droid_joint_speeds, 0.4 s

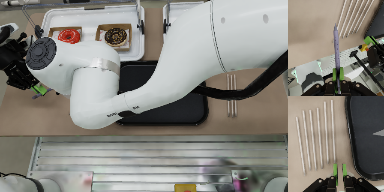R joints 34 34 41 -92 -36 118 99, 293 210 61, 16 -3 -99, -16 -99 0, 13. L joints -26 -19 39 -141 -16 94 12, 303 377 125, -46 -51 -73, 21 -86 46, 9. Camera -6 2 712, 43 6 -90, 1 -100 -7

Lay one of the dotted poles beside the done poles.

[0.06, 0.06, -0.03, 0.09, -0.01, -0.04, 0.00, 0.84, 0.00, 0.00, 0.00, 0.00, 0.00, 0.00, 0.00, 1.00]
